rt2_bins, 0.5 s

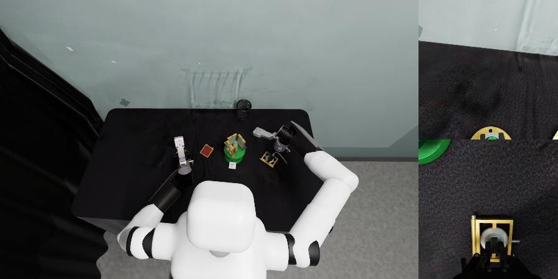R 505 -277 25, 5 9 -100, 81 -59 -1, 10. L 503 203 52, 80 21 -57, 25 -97 -1, 20. Camera -100 23 1249, 50 3 -87, 5 -100 0

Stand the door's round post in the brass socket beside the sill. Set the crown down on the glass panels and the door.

0 123 146 169 151 92 110 255 129 91 183 129 127 88 255
